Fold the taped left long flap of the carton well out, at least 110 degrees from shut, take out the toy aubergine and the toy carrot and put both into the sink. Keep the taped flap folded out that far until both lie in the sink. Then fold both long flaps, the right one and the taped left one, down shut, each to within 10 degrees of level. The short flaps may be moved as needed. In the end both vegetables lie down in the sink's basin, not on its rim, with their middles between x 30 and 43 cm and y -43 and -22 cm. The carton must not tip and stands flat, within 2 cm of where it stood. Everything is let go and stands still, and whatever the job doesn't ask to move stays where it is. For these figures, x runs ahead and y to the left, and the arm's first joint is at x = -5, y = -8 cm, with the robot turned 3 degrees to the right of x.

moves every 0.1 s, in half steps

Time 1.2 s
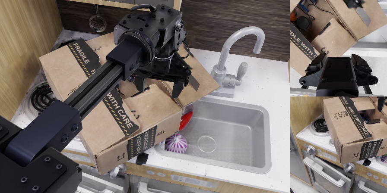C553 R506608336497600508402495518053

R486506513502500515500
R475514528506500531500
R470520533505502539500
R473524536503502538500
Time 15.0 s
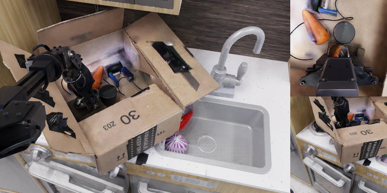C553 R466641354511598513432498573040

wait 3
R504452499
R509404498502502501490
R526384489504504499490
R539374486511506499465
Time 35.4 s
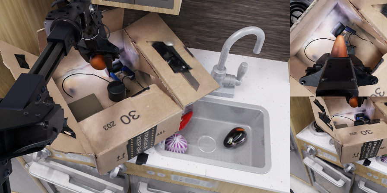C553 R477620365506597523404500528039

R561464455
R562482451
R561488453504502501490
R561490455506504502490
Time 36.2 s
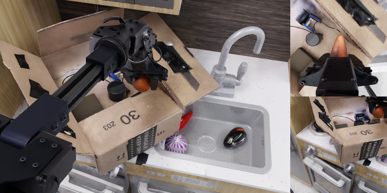C553 R501618347507597522404501528039

R563490456506504502490
R561490455504504501490
R563492456504504501490
R563492456506506502490
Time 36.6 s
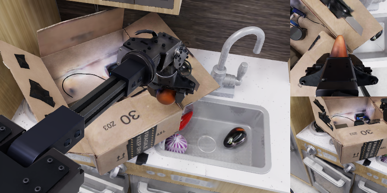C553 R511618340507597523404501528039

R563492456506506502490
R563494454504504501490
R563496454504504499490
R561496455504504501490
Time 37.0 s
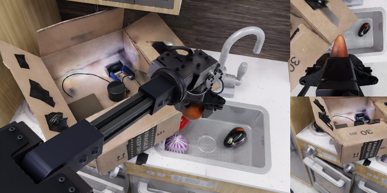C553 R524617330508597524404501528039

R561508463506504502490
R559522467506504502490
R547546482
R537560496
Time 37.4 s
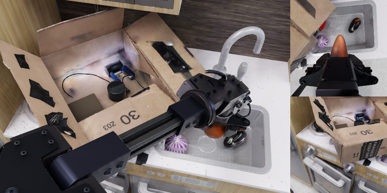C553 R534624324508597525405500530039

R519566514
R508570523
R503570524
R499574527
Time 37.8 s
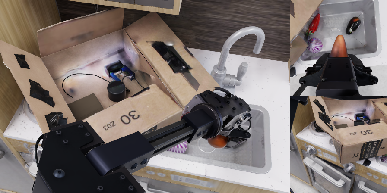C553 R537637326508596525405500532039

R499574527
R498572529
R497570532
R499568533
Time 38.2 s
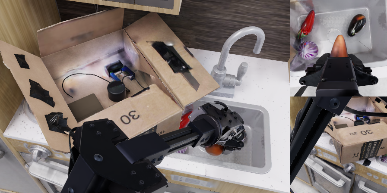C553 R538650329508597525405499532039

R497564532
R495542524
R495534524
R497530524
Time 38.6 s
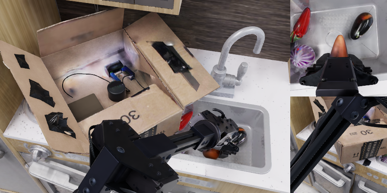C553 R539661332507597525405499532039

R499528525
R496524522
R496518520
R496512522
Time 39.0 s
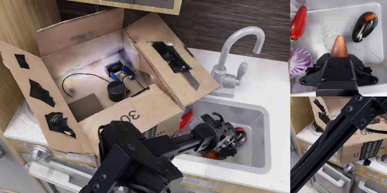C553 R539665333507597524405499532039

R496510522
R496510520
R497510518
R497508518
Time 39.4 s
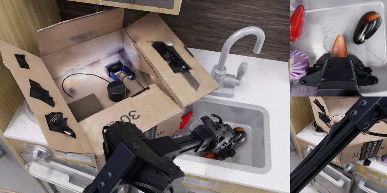C553 R539669334507597524405499532039

R497502518
R497496518
R495496517
R496496515
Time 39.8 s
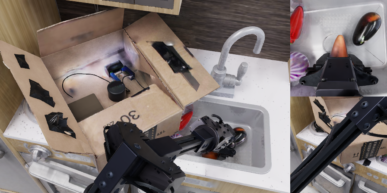C553 R540669334507597525405499532039

R496494515
R495496511
R498498508
R501498504
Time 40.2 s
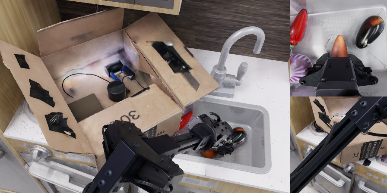C553 R539669336507596526405498531039

hold
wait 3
R500500500500500500516
R498500499500500500516
R502498501500500500514
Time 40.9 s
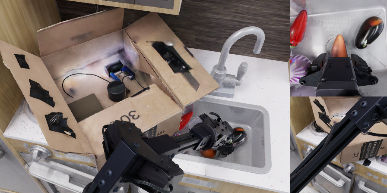C553 R539669336507596526405499531052

hold
hold
hold
hold
R495460488
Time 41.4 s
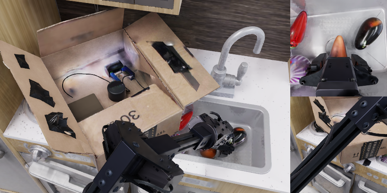C553 R539668336507596527405499531053

R492420479
R495392476
R495384474
R492388471
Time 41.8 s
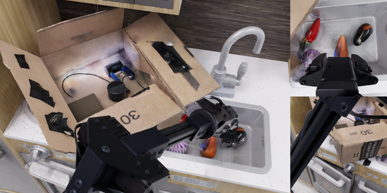C553 R537650335507596529404498529053

R490390468
R490392468
R488392469
R489392468
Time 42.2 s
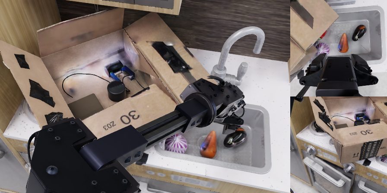C553 R534632331506595529404497528053

R486394469
R488392469
R490392468
R498432479
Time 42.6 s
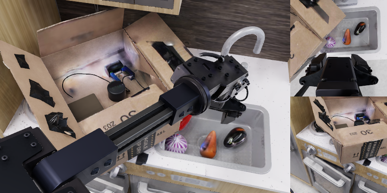C553 R529612326504596528404496527053

R506470485499504496500
R506496487
R505500489
R505500489
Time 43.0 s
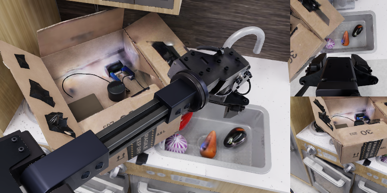C553 R529609326506595529404498527053

R506500487
R505498491
R504500495
hold
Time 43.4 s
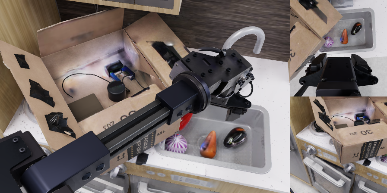C553 R530609325506596528404498528053

hold
hold
R480504519497510503476
R460510538493520508476
R442512556493520510485
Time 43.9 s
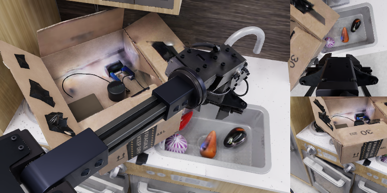C553 R528609326507596525408496540031

R432514568491516510500
R433514566491514510500
R434516564491514510500
R432516564491516510500
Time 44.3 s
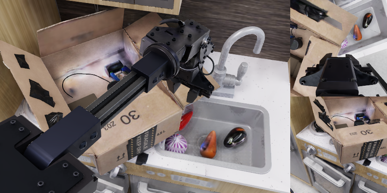C553 R516611338503598518418492557029

R432516562491514510500
R432518562493514510500
R432518562493516510500
R435518558490516512500
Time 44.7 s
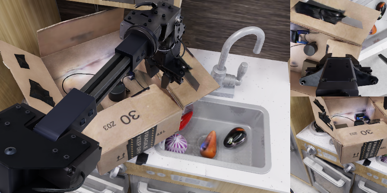C553 R506613348498599513429489570029

R433518560490516512500
R430520561490518512500
R431520559490516512500
R433528558492518512500
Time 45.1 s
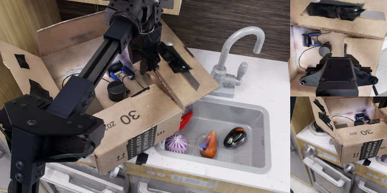C553 R497614358494600507443491582029

R436538556490520514500
R449554546493510510500
R462572539496502507500
R478580525498500506500
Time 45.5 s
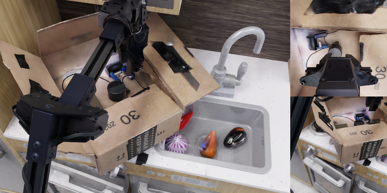C553 R491622364491600502451494587029

R493582519
R495582511
R496578507
R496572505
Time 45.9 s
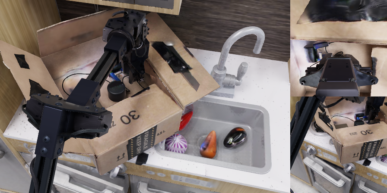C553 R491636368491599505452491587029

R489560501
R486550498
R485534500
R480520496
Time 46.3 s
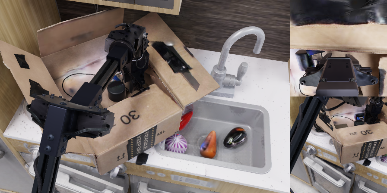C553 R491644368491600504453492588029

R474510495
R473504494
R477498500
R477498500
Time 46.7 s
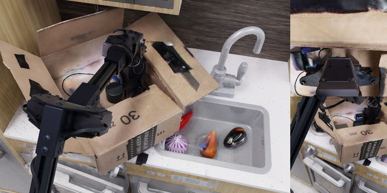C553 R490646366490599503453493588029

R475502501
R471502498
R470502497
R475502499
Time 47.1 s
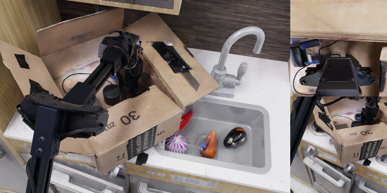C553 R488646364490600503452493587029

R480500505
R484500506
R484502504
R484502504
R484502504
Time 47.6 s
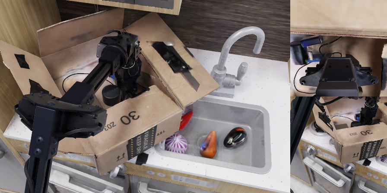C553 R487646365490599503451492587029

R489502503
R493502502
R498502501
hold
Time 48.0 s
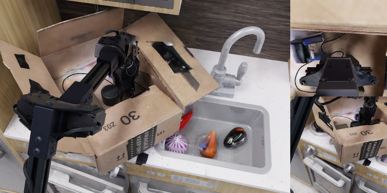C553 R486646365489599504451491587029

hold
hold
R500458515500500500525
R502414530500498500525
R484392520510494495515
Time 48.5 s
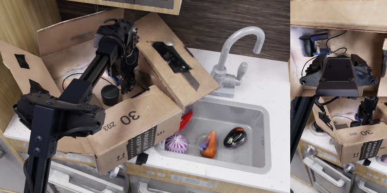C553 R485636368489599504450491586052

R465394505522490490500
R454388493525486486500
R450380492527484485500
R455376491527486485500
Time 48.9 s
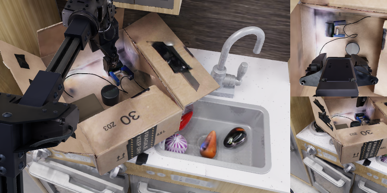C553 R476616367492598519442480579053

R461380491528486483500
R456398500525486484500
R450412508523488486500
R443446523513492491500
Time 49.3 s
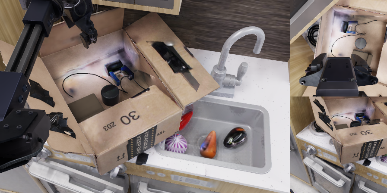C553 R468600366498595531435475572053

R442476533506496495500
R450506536
R457540533495500496500
R477560516495500496500
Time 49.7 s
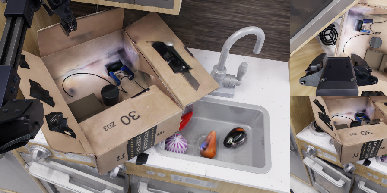C553 R457600373498593536433471569053

R493570504
R517558476501506502500
R534546454506512508500
R538526448507512510500
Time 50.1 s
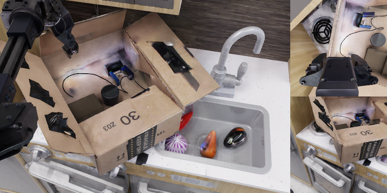C553 R457612369496593537435469570053

R542524454507514510500
R541536458508514509500
R535544464506512508500
R526542474506510508500
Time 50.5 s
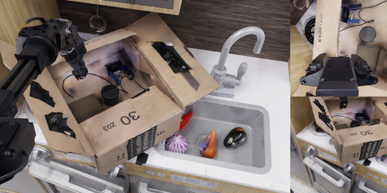C553 R461620362492590542444461573053

R521534483505508506500
R514530487503508505500
R510526493505508506500
R508524494505506506500
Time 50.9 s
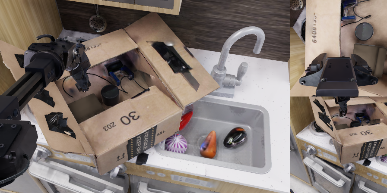C553 R462626360490588546449456574053

R509520496503506505500
R509518496501506504500
R509516496503504503500
R509516496503504503500
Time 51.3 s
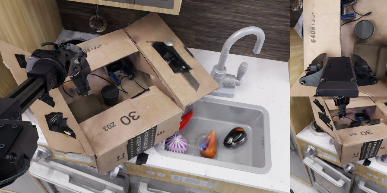C553 R462628360488586549452452573053

R509516496
R509514496501504502500
R509510498
R511506497
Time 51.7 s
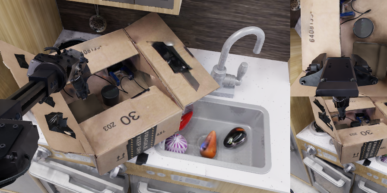C553 R461630359487585550453450573053

R513504499
R511504499
R513502499
R511504499
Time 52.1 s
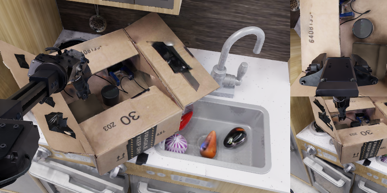C553 R462630359487585550454450573053

R508502500
R506500500
hold
hold
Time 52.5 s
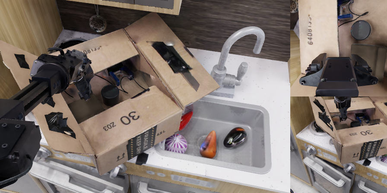C553 R463630359488586550454450574053

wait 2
R519460499505502504500
R538416498512506510500
R557422489513508512500
R569438485516508509500
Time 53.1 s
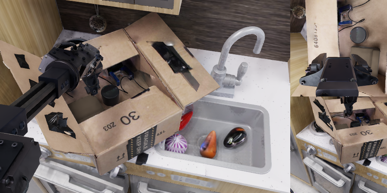C553 R469622358484582554458444572053

R575462480512510510500
R576476476510510509500
R578480475510508509500
R581482473510508509500
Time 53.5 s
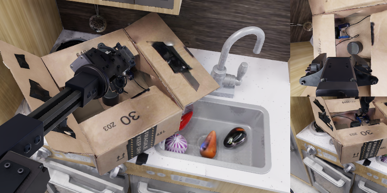C553 R483616355482576562463436567053

R579486473508508509500
R575486472508508509500
R577486472507508510500
R576486474507508510500
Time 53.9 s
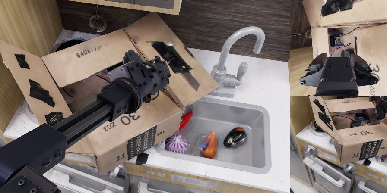C553 R496614349479572566469431566053

R577486472510508509500
R580484475510508507500
R576486474510508509500
R578486475510508509500
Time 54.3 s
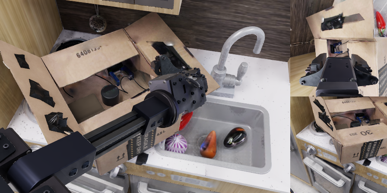C553 R509612345478566571475425562053

R578488475510506509500
R576488474510506509500
R575494478510508509500
R576500480510508509500
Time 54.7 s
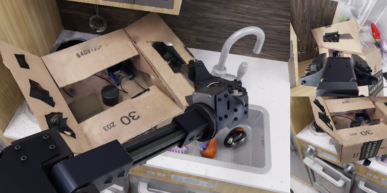C553 R523610342477560577482420557053

R564522496506504508500
R556544508503502505500
R536560521
R521566529
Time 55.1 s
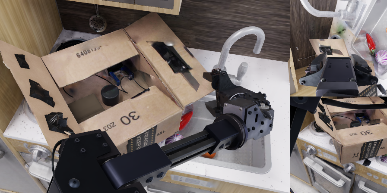C553 R532617343477558578485418556053

R511556541
R504548551
R489526561
R478510569
